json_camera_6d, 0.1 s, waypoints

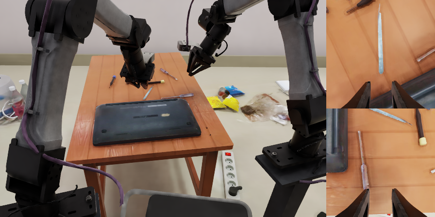R 103 -138 918, -53 74 42, -13 -56 82, 25. L -73 -80 872, 11 52 85, 96 16 -23, 23. Camera 465, 1 -84 -54
{"right": {"position": [0.103, -0.138, 0.918], "rotation": [-0.838, -0.378, -0.392, -0.132, -0.557, 0.820], "gripper": 0.025}, "left": {"position": [-0.073, -0.080, 0.872], "rotation": [0.249, -0.840, 0.481, 0.962, 0.156, -0.226], "gripper": 0.023}}

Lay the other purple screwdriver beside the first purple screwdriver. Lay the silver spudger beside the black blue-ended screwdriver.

{"right": {"position": [0.109, -0.130, 0.892], "rotation": [-0.816, -0.368, -0.446, -0.221, -0.513, 0.829], "gripper": 0.026}, "left": {"position": [-0.071, -0.109, 0.863], "rotation": [0.235, -0.876, 0.420, 0.963, 0.152, -0.223], "gripper": 0.024}}
